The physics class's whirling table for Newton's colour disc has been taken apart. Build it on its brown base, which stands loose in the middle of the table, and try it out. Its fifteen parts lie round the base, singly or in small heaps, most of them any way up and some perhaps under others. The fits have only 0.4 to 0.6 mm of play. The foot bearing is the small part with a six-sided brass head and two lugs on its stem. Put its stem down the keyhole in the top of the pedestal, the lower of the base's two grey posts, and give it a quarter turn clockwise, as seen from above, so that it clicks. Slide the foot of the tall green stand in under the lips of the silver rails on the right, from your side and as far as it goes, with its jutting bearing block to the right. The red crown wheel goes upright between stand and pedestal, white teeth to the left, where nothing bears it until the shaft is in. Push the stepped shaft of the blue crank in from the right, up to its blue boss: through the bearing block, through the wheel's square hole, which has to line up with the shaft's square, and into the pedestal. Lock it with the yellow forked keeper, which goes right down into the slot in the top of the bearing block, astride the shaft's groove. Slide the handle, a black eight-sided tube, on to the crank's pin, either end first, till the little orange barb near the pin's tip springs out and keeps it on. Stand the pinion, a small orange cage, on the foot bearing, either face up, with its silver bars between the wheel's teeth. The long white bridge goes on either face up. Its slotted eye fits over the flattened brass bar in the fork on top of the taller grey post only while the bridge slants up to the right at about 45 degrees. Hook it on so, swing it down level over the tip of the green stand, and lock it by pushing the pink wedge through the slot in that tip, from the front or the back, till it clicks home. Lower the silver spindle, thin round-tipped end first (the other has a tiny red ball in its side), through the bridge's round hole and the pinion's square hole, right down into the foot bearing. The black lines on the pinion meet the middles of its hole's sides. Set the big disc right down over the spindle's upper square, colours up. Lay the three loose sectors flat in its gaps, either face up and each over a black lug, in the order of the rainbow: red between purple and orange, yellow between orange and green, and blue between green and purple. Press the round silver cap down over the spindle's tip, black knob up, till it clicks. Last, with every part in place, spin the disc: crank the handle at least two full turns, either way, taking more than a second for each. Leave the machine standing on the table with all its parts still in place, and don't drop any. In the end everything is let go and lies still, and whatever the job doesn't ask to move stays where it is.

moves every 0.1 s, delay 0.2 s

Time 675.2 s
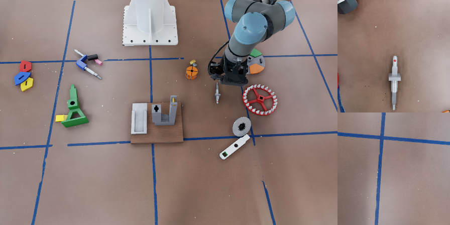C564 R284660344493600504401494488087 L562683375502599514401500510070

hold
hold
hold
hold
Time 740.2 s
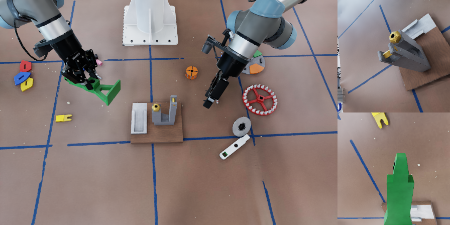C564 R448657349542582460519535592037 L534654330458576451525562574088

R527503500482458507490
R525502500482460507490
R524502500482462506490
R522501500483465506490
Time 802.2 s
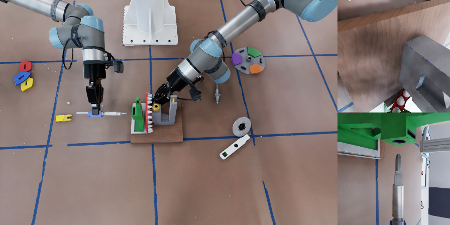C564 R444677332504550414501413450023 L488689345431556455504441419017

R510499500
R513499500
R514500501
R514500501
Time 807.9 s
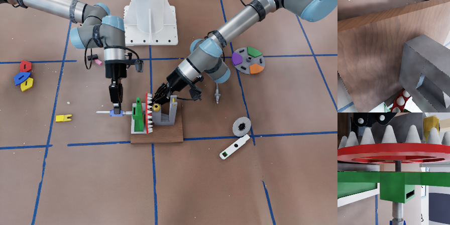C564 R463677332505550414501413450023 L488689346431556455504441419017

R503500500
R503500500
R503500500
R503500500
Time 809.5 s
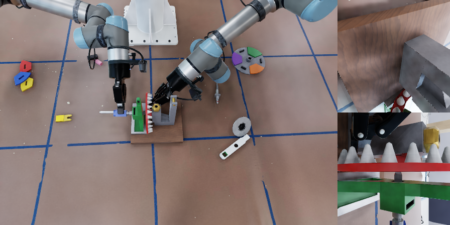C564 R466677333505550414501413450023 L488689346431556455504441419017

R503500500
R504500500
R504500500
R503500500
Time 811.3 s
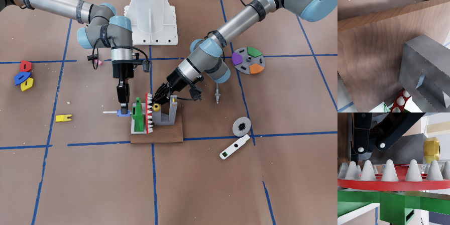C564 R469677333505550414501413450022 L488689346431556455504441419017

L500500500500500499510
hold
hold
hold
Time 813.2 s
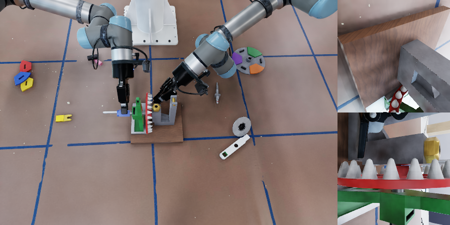C564 R469677333505550414501413450022 L494685349431556455504441419027

hold
R500500500500499500514
R500500500500499500510
R500500500500499500510
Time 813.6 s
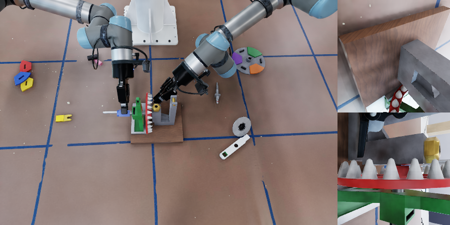C564 R469677333505550414501413450022 L494685349431556455504441419027

R500500500500500500510
R500500500500500500510
hold
hold
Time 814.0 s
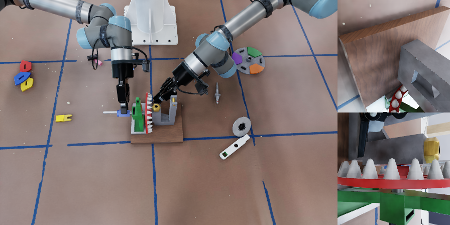C564 R469677333505550414501413450032 L494685349431556455504441419027

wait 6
R500496505
R500493510
R500490515
R500490519
R500490520
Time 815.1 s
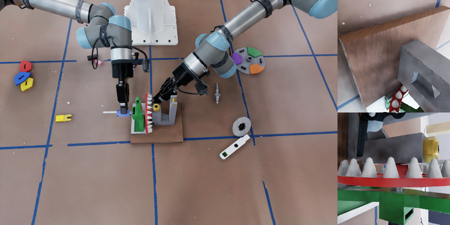C564 R468676334505550413501413450032 L494685349431557455504441419027

R500491518
R500473513500501500540
R500456509500501500540
R500459506500500500540
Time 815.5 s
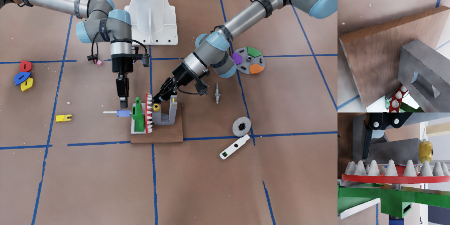C564 R468674338505550413501413450032 L494685349431557455504441419027

R500468504500500500540
R500480502500500500540
R500489500500500500529
R500495500500500500514
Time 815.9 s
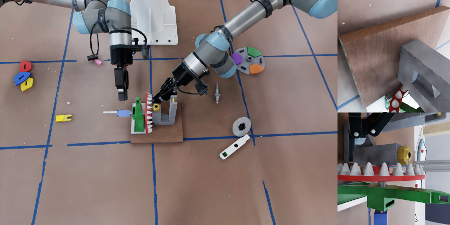C564 R468665339504550413501413450072 L494685349431556455504441419027

R500497500500500500514
R500498500500500500508
hold
hold
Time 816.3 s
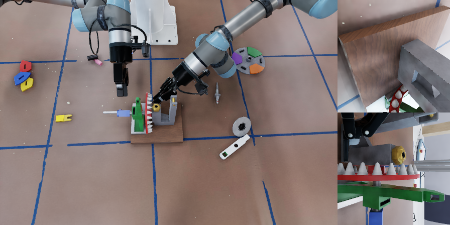C564 R468663339504550413501413450086 L494685349431556455504441419027

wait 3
R498504498502499499500
R491512494505498498500
R483523488510496496500
R473532484515494494500
R467537481519491492500
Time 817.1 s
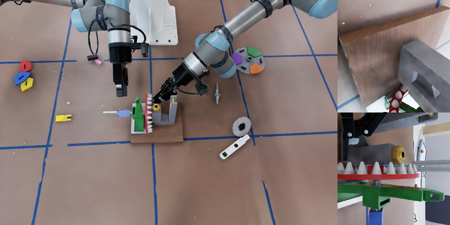C564 R467665338506553416500415447086 L494685349431556455504441419027

R463537482520488490500
R463532485520486490500
R466525490517485490500
R473517494513487492500
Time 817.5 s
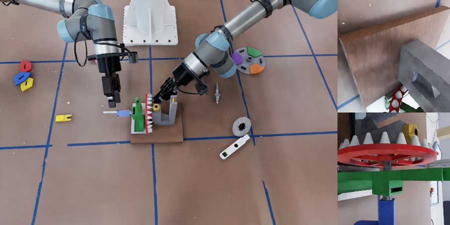C564 R458674333518565426500425434086 L494685349431556455504441419027

R482510497508491495500
R489505499505495497500
R494503500503497499500
R497501500
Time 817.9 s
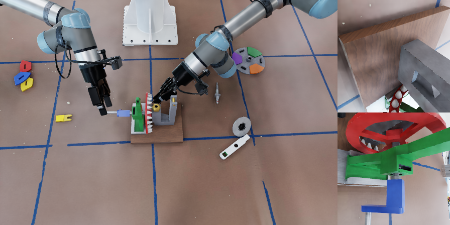C564 R453677332527570434502431427086 L494685349431556455504441419027

hold
hold
hold
hold
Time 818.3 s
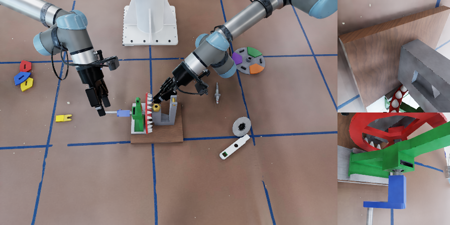C564 R453677332528571435503432427086 L494685349431556455504441419027

hold
hold
R504500500499500499460
R507500500499500499460
R510500500500500500460
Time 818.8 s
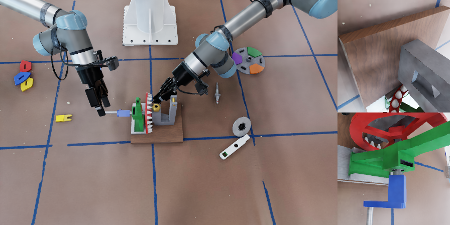C564 R453677332528571435503432427086 L494685349431556455504441419027

R513501501
R514502501500500500460
R514502501500500500460
R514502501500500500460
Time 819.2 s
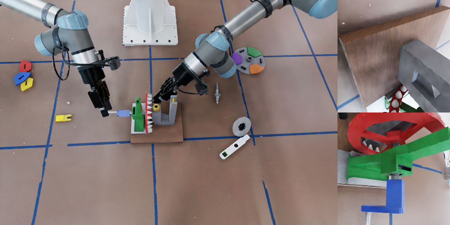C564 R455677332528571435502432427046 L494685349431556455504441419027

R515502501500500500460
R515502502500500500460
R515502502500500500472
R512502502500501500486
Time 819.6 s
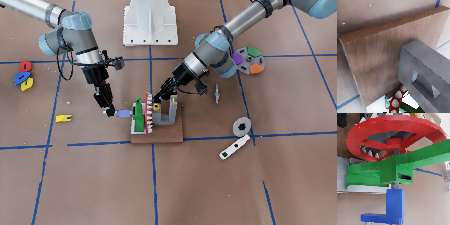C564 R459677332529570435502432427009 L494685349431556455504441419027

R510502501500501500493
R508502501
R506502501
R505502501
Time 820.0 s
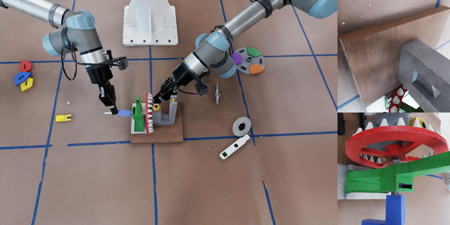C564 R461677332528570435502431427000 L494685349431556455504441419027

R504502501
R499502501
R495502501
R492501502
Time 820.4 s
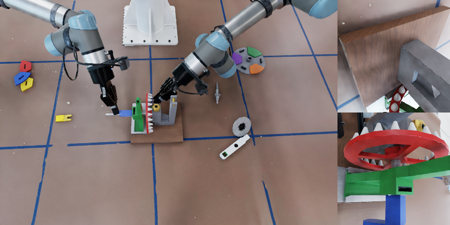C564 R462677332528570434502431427000 L494685349431556455504441419027

R489501501
R489500501
R490497502500500500530
R491493503500500500530
R492490504500500500530
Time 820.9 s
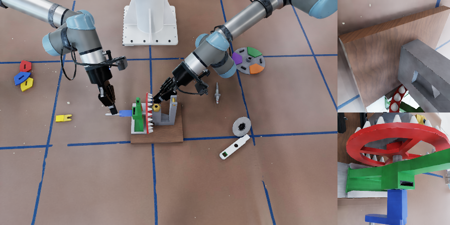C564 R459677332528570435502432427000 L494685349431556455504441419027

R493488505500500500530
R493487506501500501520
R493487506501500501505
R494488505
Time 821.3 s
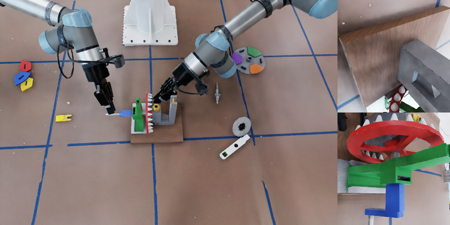C564 R457674334528570435502432427030 L494685349431556455504441419027

R495491504
R497494503
R498497502
hold
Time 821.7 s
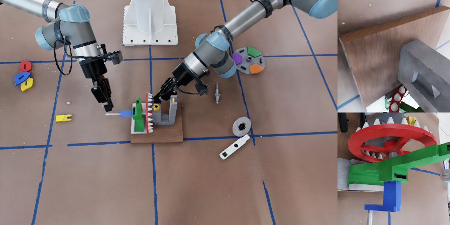C564 R456672335528571435502432427030 L494685349431556455504441419027

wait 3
R499501500500500499500
R497502499502502498500
R494504498504506495500
R490507496507510492500
R486510494510515489500
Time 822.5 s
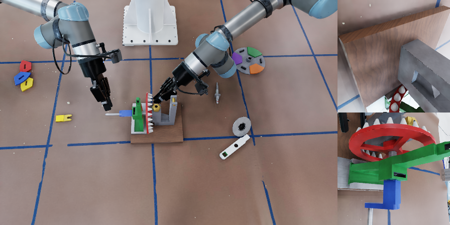C564 R456672335528571436501433426030 L494685349431556455504441419027

R481513493513519486500
R477515493516523484500
R473516493518527482500
R470517493520530481500
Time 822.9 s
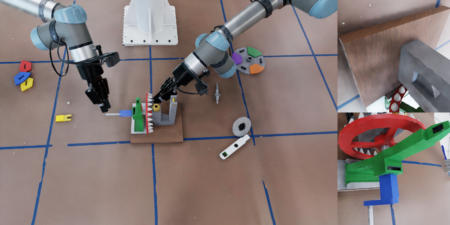C564 R452674334527574439485440421030 L494685349431556455504441419027

R467518493522533479500
R465518493523536479500
R463517494523538479500
R463516495523540479500
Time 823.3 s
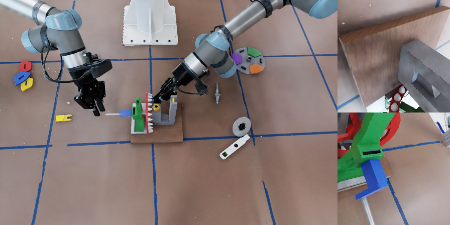C564 R445678332525580445456459420030 L494685349431556455504441419027

R463515496523541480500
R463514496522541481500
R464512497522540482500
R466510498520538484500
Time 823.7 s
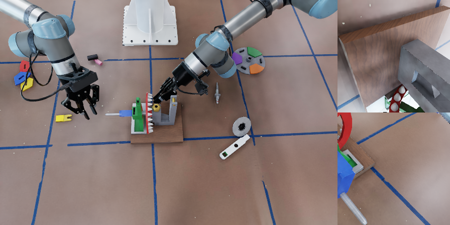C564 R435682331522586455423487437030 L494685349431556455504441419027

R469509499518535486500
R472507500516532488500
R476506500514528490500
R481505500511523492500
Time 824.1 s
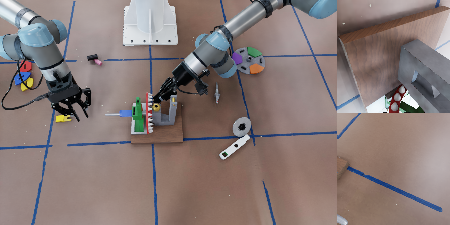C564 R429684331521590462409504459030 L494685349431556455504441419027

R486503500508517494500
R491502499505511496500
R494502499503506498500
R496501499502503499500
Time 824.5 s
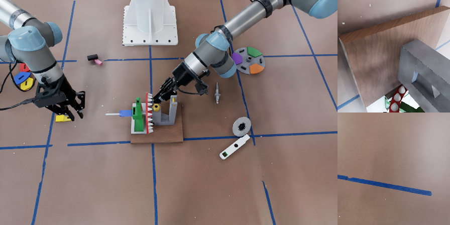C564 R425685331521592466404513477030 L494685349431556455504441419027

R498501499
R498501499
hold
hold
